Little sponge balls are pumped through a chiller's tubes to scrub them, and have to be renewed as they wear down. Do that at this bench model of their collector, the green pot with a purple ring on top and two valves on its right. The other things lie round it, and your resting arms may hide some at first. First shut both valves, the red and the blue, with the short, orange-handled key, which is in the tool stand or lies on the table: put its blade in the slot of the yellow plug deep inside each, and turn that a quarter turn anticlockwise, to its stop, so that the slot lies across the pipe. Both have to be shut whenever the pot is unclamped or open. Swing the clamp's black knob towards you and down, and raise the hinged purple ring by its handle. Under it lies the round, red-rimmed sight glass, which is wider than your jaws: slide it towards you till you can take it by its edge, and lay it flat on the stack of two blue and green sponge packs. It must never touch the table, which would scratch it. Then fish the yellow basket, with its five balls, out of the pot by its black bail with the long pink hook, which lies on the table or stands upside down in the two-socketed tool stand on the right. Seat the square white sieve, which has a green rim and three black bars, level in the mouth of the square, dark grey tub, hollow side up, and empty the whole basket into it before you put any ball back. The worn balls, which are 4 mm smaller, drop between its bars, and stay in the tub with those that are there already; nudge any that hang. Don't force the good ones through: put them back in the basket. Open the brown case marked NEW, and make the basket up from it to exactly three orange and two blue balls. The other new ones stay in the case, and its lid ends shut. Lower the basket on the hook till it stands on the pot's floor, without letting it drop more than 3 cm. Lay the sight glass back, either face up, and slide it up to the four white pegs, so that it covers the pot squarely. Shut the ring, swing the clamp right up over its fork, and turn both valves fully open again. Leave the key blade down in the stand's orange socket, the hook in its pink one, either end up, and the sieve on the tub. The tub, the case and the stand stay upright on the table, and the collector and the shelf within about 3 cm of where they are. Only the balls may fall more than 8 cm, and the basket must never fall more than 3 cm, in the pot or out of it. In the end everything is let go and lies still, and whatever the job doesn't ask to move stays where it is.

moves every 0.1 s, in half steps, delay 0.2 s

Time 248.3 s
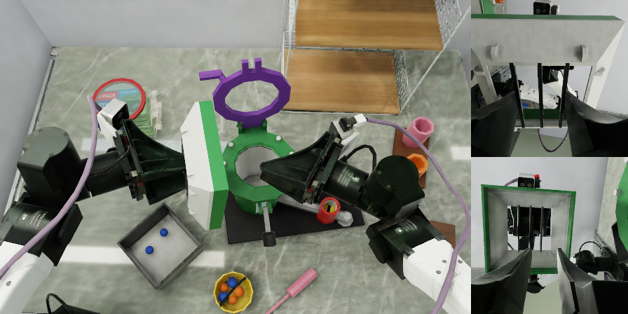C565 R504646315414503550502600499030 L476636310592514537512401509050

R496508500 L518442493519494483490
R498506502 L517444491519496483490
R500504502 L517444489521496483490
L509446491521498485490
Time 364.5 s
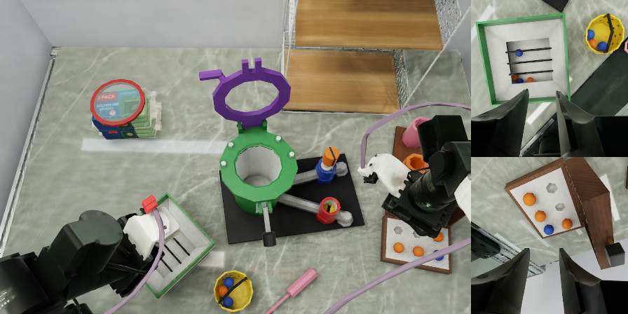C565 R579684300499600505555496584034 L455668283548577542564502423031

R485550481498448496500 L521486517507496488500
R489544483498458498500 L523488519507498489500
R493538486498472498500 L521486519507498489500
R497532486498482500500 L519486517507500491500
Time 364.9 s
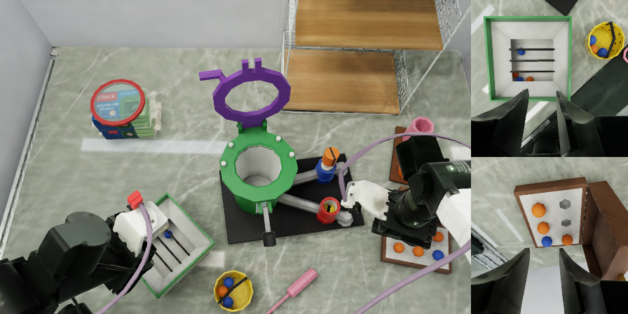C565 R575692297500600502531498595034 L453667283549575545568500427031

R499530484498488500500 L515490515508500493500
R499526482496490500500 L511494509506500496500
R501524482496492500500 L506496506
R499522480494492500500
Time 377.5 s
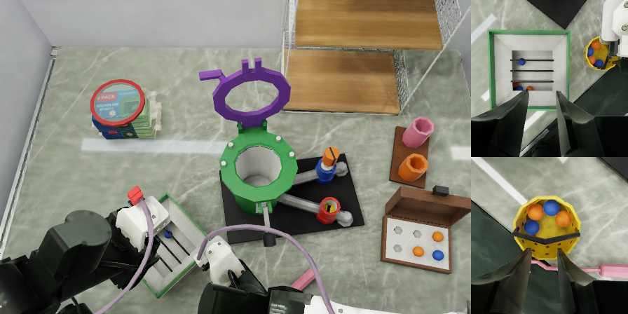C565 R492700271467586540576500564030 L456665285551571548569499427031

R536456474499500492500
R555424456495496492500
R563392446492494497500
R572404465490490499500
R585434486490488495500
R600476503487484485500
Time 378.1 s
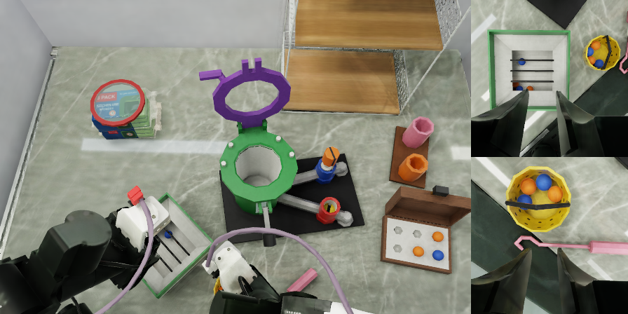C565 R499692266469588537574498567030 L456665285551571548569499427031

R585498507491486483500
R585508507489480481500
R585506507489476483500
R595504514487474483500
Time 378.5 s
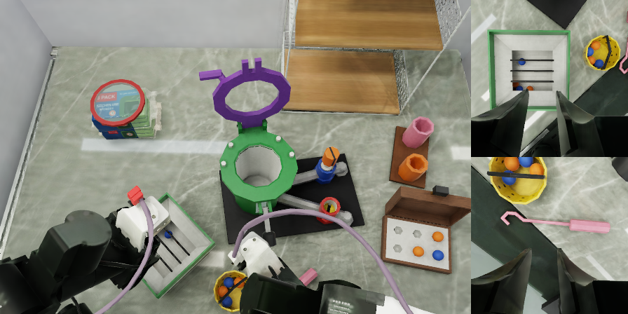C565 R510686267470590532572499570030 L456665285551571548569499427031

R601500515489472485500
R599502512487468485500
R599504510487466485500
R597506510487466483500
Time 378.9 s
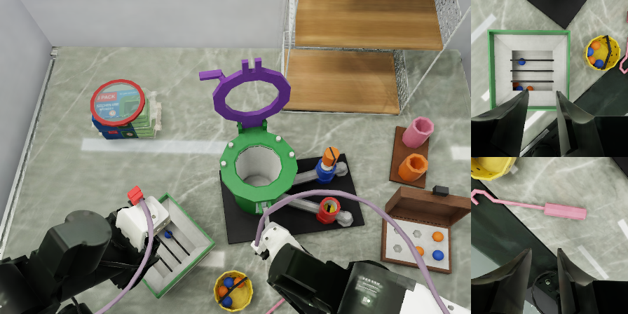C565 R523687272474593526567498574030 L456665285551571548569499427031

R597506510487464483500
R595504510487464483500
R570502501489470487500
R568502502491468487500
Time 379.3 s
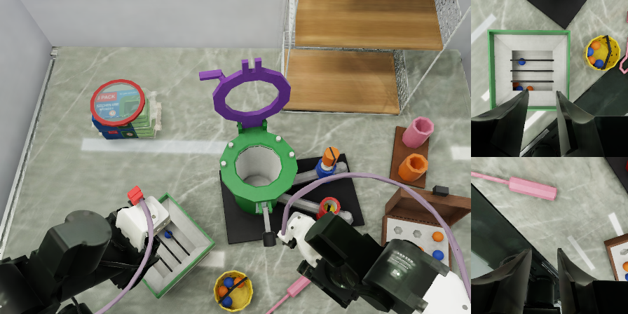C565 R539688277480596518559497581030 L456665285551571548569499427031

R571502505491468487500
R585504514491470487500
R569502510491476489500
R567504508489470487500
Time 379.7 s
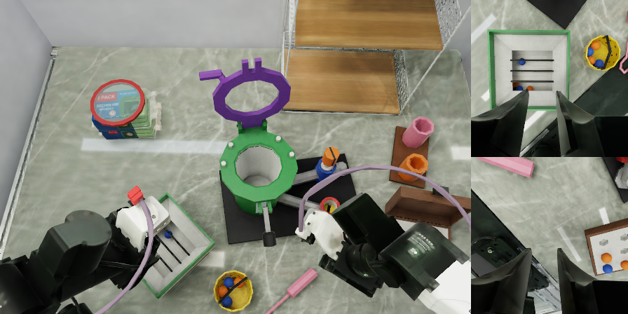C565 R548689280484598515552495585030 L456665285551571548569499427031

R567504508487468487500
R579504517487470485500
R565498514491474489500
R561496520493470488500
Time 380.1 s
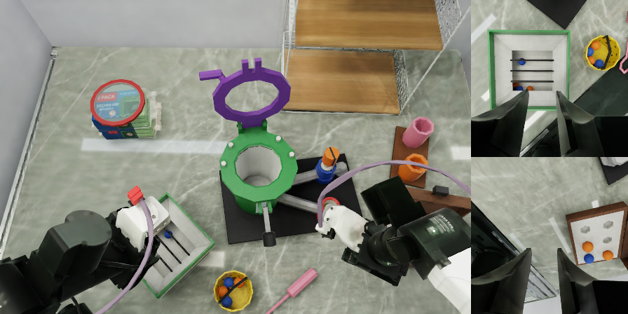C565 R560690284490599511545495589030 L456665285551571548569499427031

R566492528495470486500
R581492539497472484500
R566488534497476486500
R562496534497474488500
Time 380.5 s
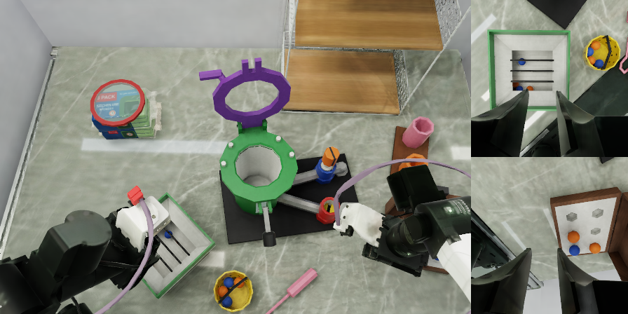C565 R572692288495600505536497593030 L456665285551571548569499427031

R556502532499474490500
R556508532497476492500
R546506529499480492500
R527510518500482494500
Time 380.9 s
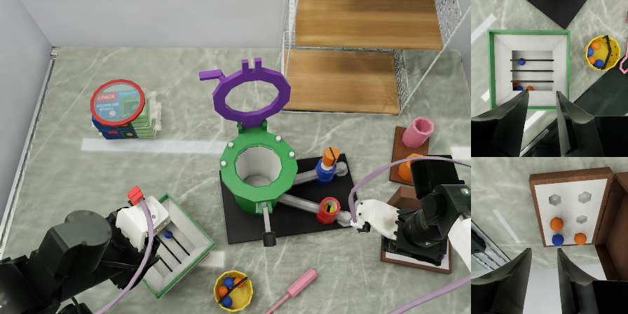C565 R580694291499600503529498596030 L456665285551571548569499427031

R513514509500488496500
R506516500498492498500
R503522490494496500500
R501522486492498501500
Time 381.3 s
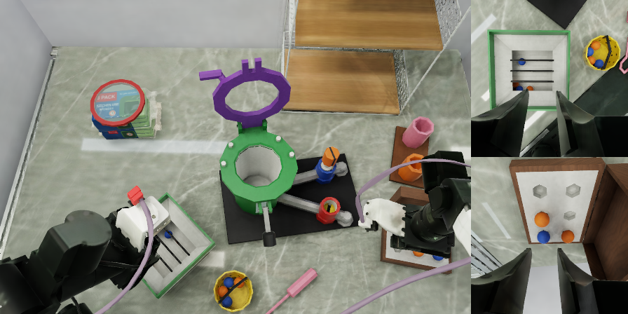C565 R584696294501600503522496597030 L456665285551571548569499427031

R501520486492498501500
R499520486492498501500
R499520486492500501500
R499516488494500500500
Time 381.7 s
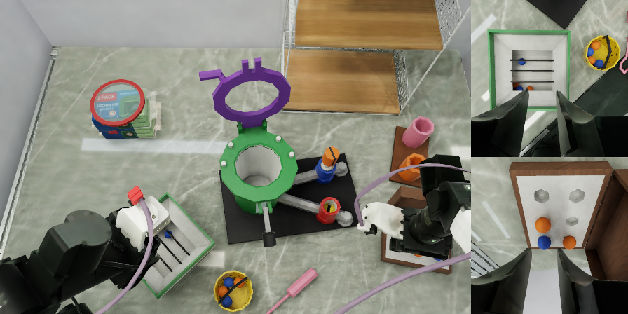C565 R585699293501600502521498598030 L456665285551571548569499427031

R499510490
R499504490
R501500490
R499500488494500500500
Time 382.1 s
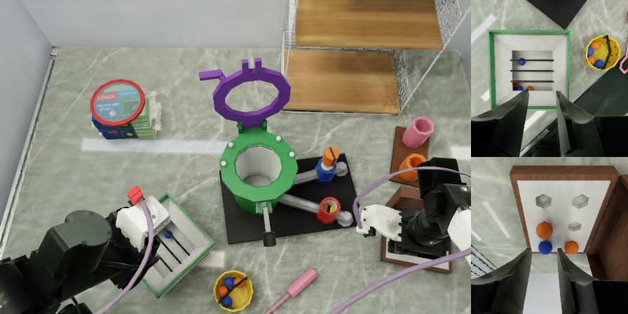C565 R585701293500600502521498598030 L456665285551571548569499427031

R499500488494500500500
R499500490494500500500
R499500490
R499500492
R500500496
hold
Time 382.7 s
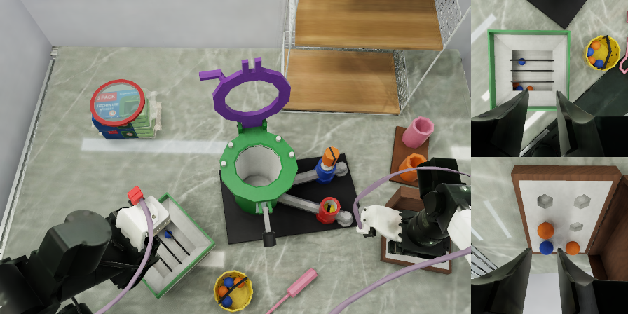C565 R585701292500600500521500598030 L456665285551571548569499427031

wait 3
R500502506502500498500
R503506512504500498500
R503508514506500498500
R501514512
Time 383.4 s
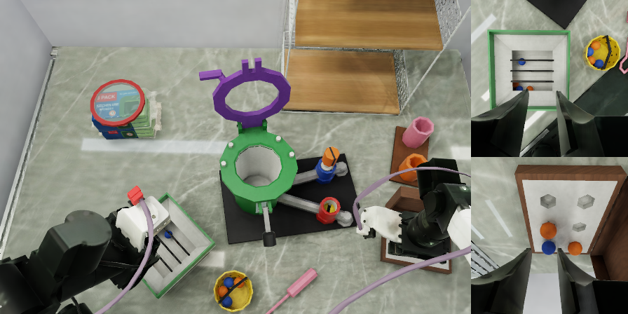C565 R585701292500600499521501598030 L456665285551571548569499427031

R501518510
R499518508
R499518510
R499518510
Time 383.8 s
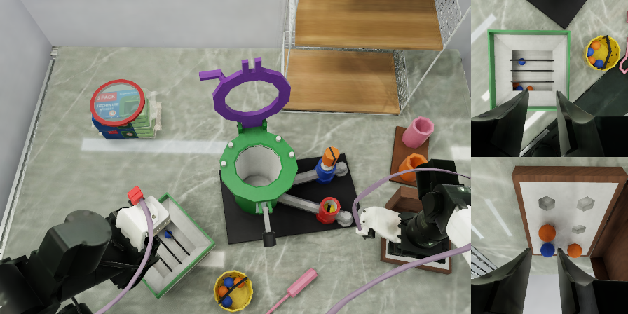C565 R585703292501600499521501598030 L456665285551571548569499427031

R499516510
R499518508
R499518510
R499518510
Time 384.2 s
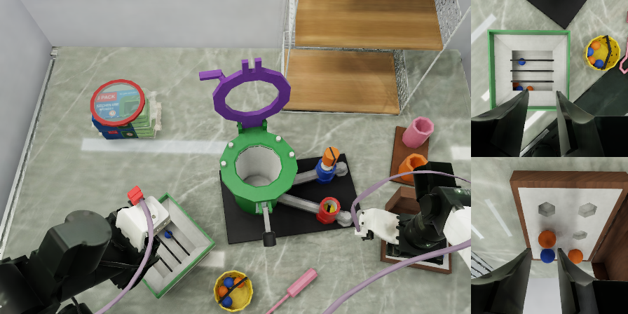C565 R585705292501600499521501598030 L456665285551571548569499427031

R498518506
R498518504502500500500
R498518502
R498512502
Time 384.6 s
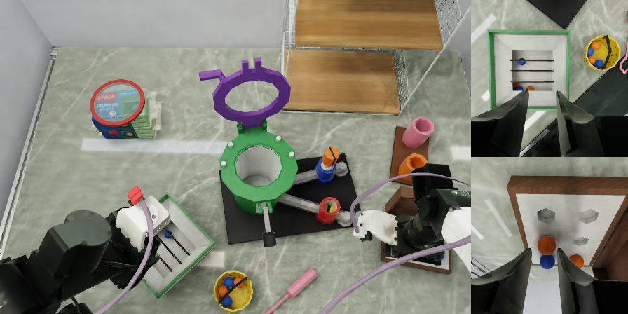C565 R585707292501600499521501598030 L456665285551571548569499427031

R498508502
R498502506502500500495
R498500506504500500495
R498498506502500500495
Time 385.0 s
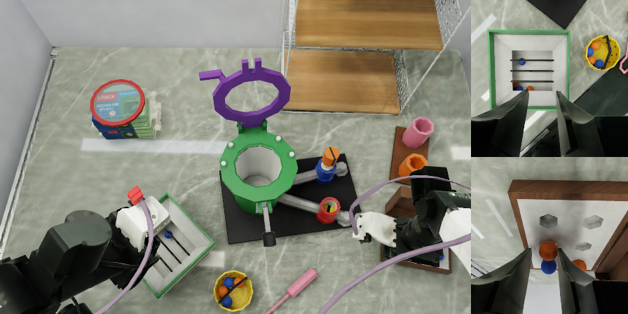C565 R585709291501600498521501598030 L456665285551571548569499427031

R498498504502500500495
R498498504502500500495
R498498504502500500495
R498498502500500500495
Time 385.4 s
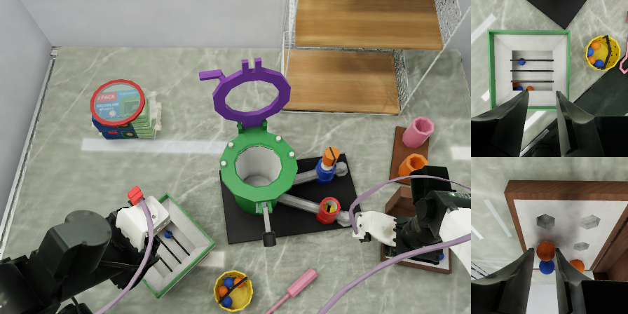C565 R585709292501600500521500598022 L456665285551571548569499427031

R498498500500500500495
R498498500500500500495
R498498500500500500508
R495480492496500502500
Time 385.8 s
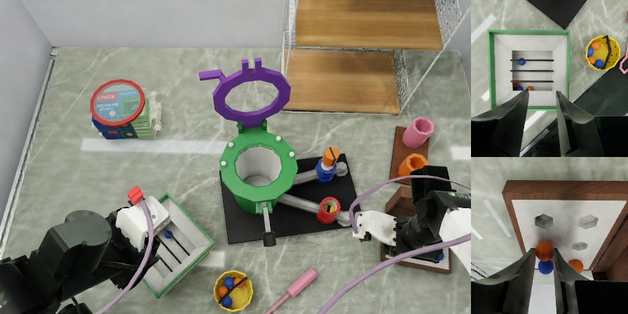C565 R585709292501600500521500598020 L456665285551571548569499427031

R495462482492502503500
R483424487498504506500
R470392500507504510500
R444404500515512513500
